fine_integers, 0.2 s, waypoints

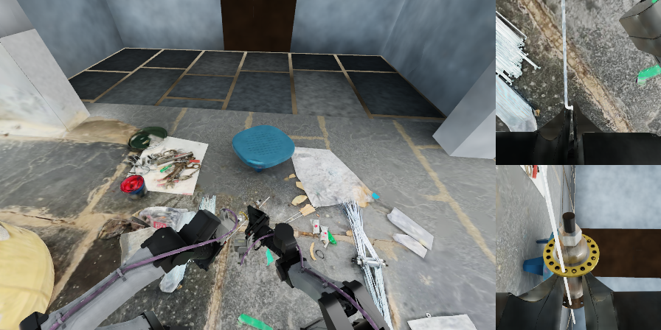R 363 -44 218, 65 76 -5, 5 2 100, 17. L 195 72 197, 34 -32 -89, -65 -76 3, 2. Camera -44 -53 876, 70 2 -71, 3 -100 0
36340,-4367,21844,7098,18590,17880,1715,19512,7184,19713,26994,-9943,6501,230

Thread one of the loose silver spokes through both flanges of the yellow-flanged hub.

36350,-4422,21885,7048,18633,17945,0,21103,6147,20576,26860,-9857,7182,200
